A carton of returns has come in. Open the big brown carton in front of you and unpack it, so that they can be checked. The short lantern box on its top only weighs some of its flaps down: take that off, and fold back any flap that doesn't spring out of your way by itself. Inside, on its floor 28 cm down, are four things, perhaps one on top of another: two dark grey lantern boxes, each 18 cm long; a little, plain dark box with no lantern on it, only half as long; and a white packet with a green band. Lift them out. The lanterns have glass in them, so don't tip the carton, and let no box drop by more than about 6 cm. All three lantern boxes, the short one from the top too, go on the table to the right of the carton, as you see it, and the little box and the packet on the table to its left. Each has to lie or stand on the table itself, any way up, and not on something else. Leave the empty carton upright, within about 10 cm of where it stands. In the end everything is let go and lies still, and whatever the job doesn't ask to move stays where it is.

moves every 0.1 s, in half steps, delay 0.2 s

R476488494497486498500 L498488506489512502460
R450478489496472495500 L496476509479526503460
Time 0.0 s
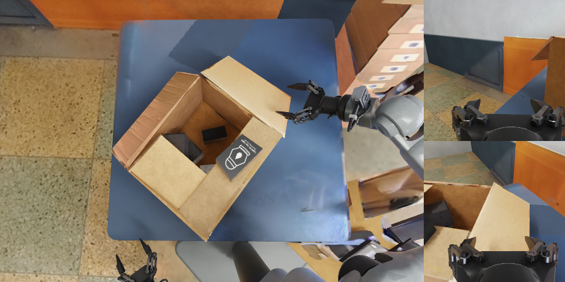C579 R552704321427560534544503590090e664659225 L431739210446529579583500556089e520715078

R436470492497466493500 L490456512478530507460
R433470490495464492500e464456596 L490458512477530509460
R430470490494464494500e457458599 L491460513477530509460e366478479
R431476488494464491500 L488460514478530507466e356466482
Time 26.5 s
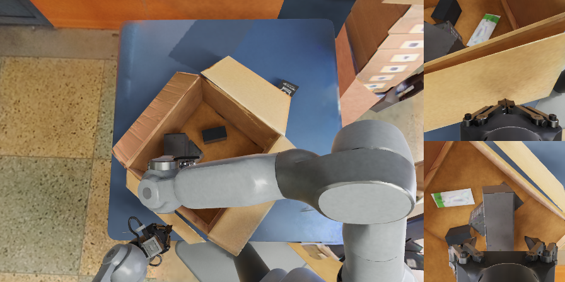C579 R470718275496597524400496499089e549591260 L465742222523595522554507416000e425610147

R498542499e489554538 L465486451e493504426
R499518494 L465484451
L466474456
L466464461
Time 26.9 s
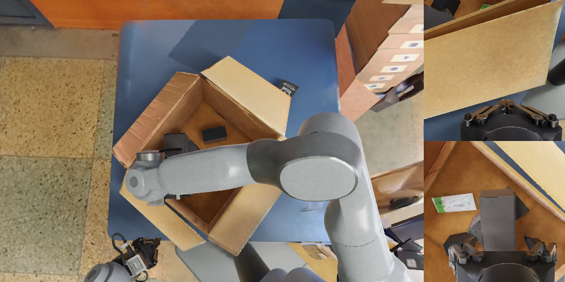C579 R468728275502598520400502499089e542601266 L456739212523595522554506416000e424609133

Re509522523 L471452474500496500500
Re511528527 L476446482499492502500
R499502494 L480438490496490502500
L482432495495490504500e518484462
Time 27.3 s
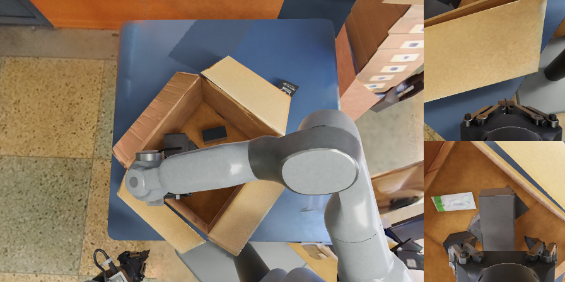C579 R468727275502598521400502499089e542603268 L449731205523595522556506417000e426606120

L484438499497492505500e516486468
Re508524520 L487438508499492504500
Re509526523 L490442508498492503500
R501504496 L492448509501494503500
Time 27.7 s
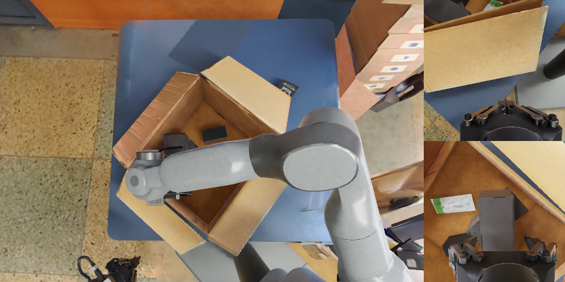C579 R468727275502598521400502500089e543605269 L446718203519596520561504421000e430602113

L493460507501496503500
L497478505e517474507
L497480505499498502500e520470510
Re506518513 L494480501
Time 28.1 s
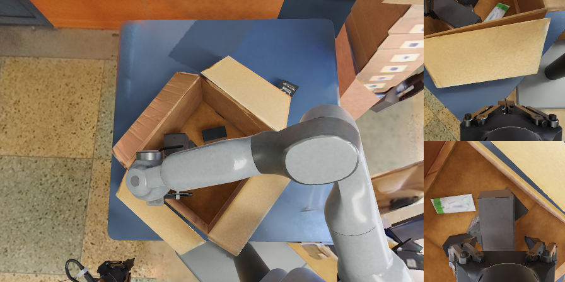C579 R468728275502598520400502500089e544607271 L445709205517596520565505424000e434598111

Re506518513 L494480501499496502500
L497484501
L499484502e520474510
L498486503499498502500e523470513
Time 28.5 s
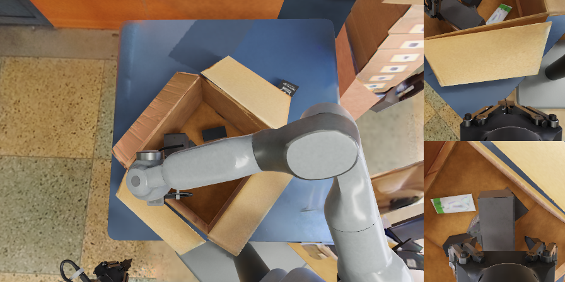C579 R468728275502598520400502500089e545609273 L444705205516597520566505425000e437594112

L493486503
L496488502
L497494501
Le508490505
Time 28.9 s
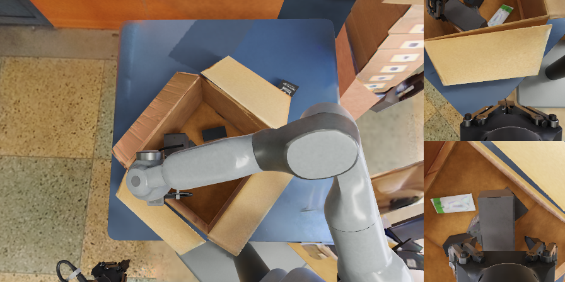C579 R468727275502598520400502500089e545609273 L443702205515597520567505426000e439590113

Le507490507
hold
hold
hold
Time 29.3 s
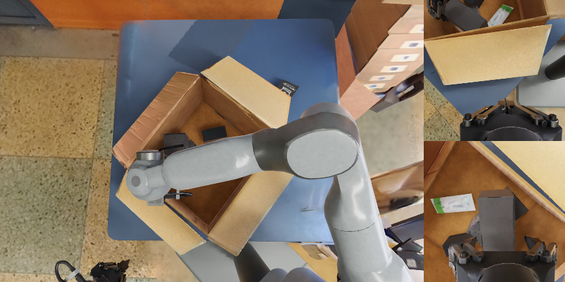C579 R468728275502598520400502500089e545610273 L443702205515597519567504426000e440589113

R503522509498498499500
R508546517498494499500
R511558519
R508552513
R505542510e497536515
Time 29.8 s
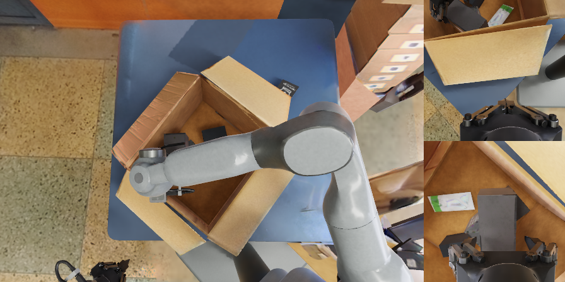C579 R468733277501598520400502497089e545612275 L443702205515597519567505426000e440589114

R504526505e503528514
R502522501
R498520503
R499520504
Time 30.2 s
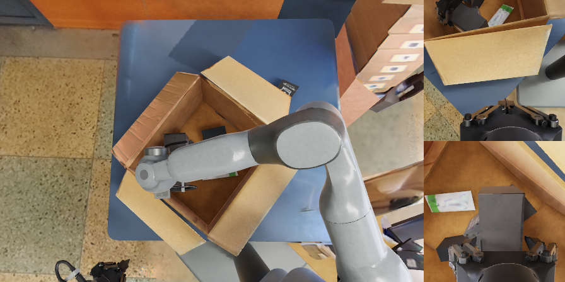C579 R469740279502598520400503497089e544618277 L443702205515597519567505426000e440589114

R501518506
R501516506
R501516506e503520509
R501516503e503522509
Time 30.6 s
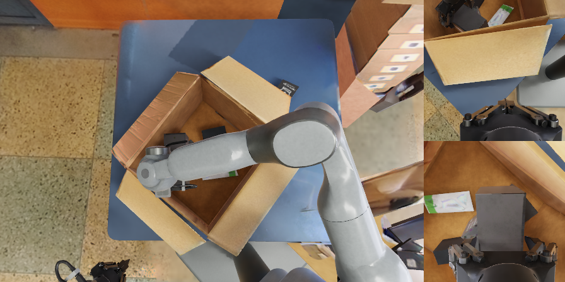C579 R469744280502598519400502497089e544620278 L443702205515597519567505426000e440589114

R500516500
R499508502
hold
hold
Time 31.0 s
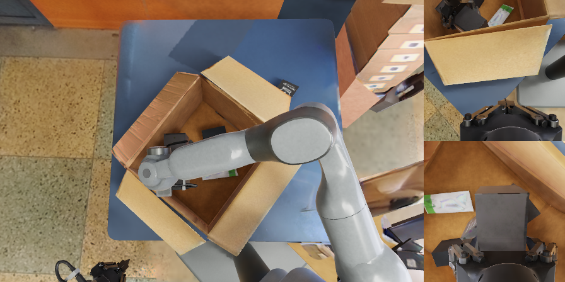C579 R469746280502598520400503497089e544623279 L443702205515597519567505426000e440589114

hold
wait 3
R500500500500500500460
R501500498500500500460
R501500498500500500460
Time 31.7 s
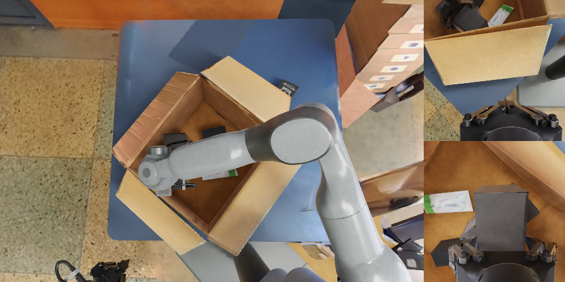C579 R469746280502598520400502497084e544623279 L443702205515597519567505426000e440589114

R500500500500500500460
R500500500500500500460
R500500500500500500460
R501470498
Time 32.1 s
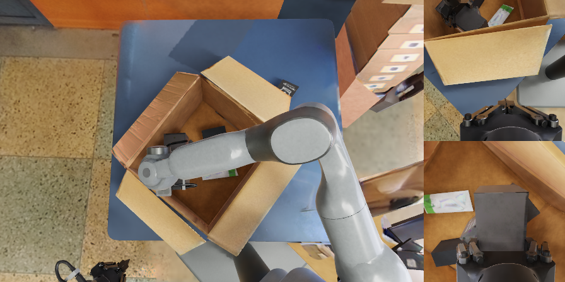C579 R469746280502598520400502497071e544623279 L443702205515597519567505426000e440589114

R501438498
R505400496505500508490
R510380492509500515490
R517372489511502517490
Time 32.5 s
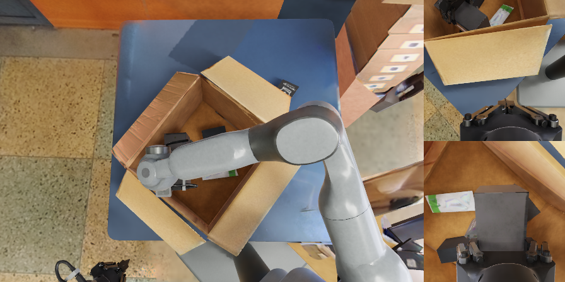C579 R470740279502598520400503497071e547619278 L443702205515597519567505426000e440589114

R517372489511502517490
R513372492509500515490
R509370494508498513490
R513372506508500513490
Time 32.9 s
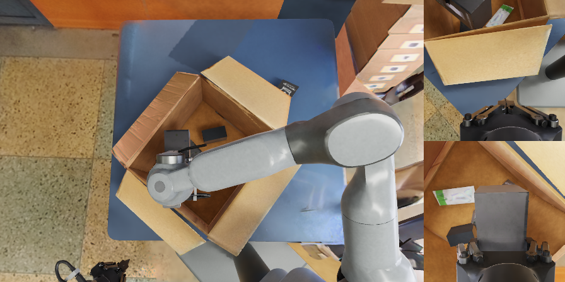C579 R474716277493596526400493498071e560606277 L443702205515597519567505426000e440589114

R519374515509500515490
R530408534505504510490e576458475
R537440546501506506490e563466477
R528468537503506502490
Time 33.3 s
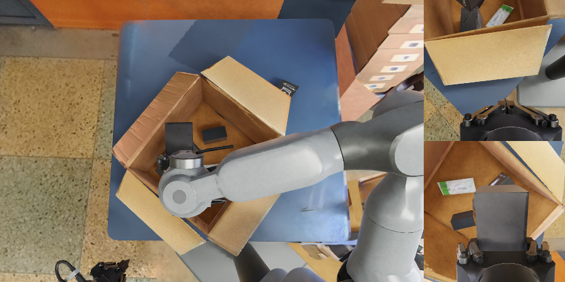C579 R478694278485594531401485497071e574597274 L443702205515597519567505426000e440589114

R529482540502510501490
R538492551498512499490
R545494563497512498490
R543494562498510499490e535492490
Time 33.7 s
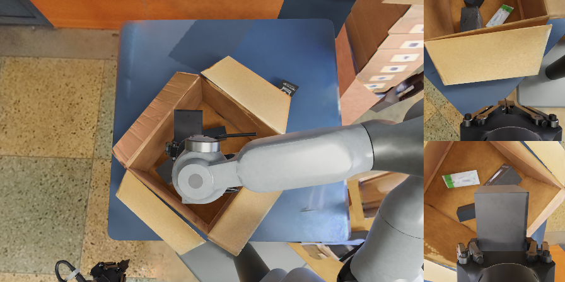C579 R485689286486594532401485502071e583594271 L443702205515597519567505426000e440589114

R543496562498510499490e533488486
R545494563498510499490
R546494561498512499490
R546496561498512499490
